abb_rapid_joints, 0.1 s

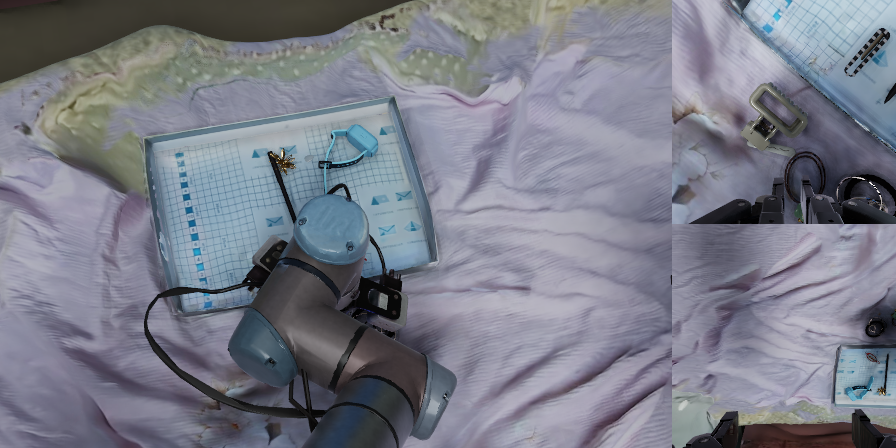R joints 45 -127 111 -94 -69 -40, 375 -333 456, 48 2 -88, 0 100 2, 88. L joints 49 -69 108 -121 -89 99, 479 44 91, -11 9 -99, 65 -75 -14, 16. Camera 126 94 1396, 36 -8 -93, -21 -98 0
T_ROB_R: MoveAbsJ [45.2,-127.0,111.1,-94.3,-69.4,-40.3], vmax, fine, tool0;
T_ROB_R: g_MoveTo 87.6;
T_ROB_L: MoveAbsJ [49.2,-69.5,108.0,-120.6,-89.5,98.7], vmax, fine, tool0;
T_ROB_L: g_MoveTo 15.9;

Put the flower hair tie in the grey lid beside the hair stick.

T_ROB_L: MoveAbsJ [49.6,-68.3,108.2,-121.5,-90.3,100.3], vmax, fine, tool0;
T_ROB_L: g_MoveTo 16.0;
